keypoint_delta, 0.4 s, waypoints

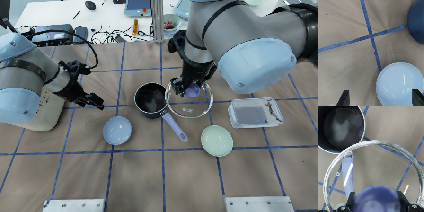R 84 428 251, 0 100 -1, 90 0 44, 62. L -294 524 241, 15 99 -4, 96 -15 -23, 87. Camera 696, -4 91 42, 100 5 0

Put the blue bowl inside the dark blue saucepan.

R499501500538500518464500482 L489571462510491483518505501
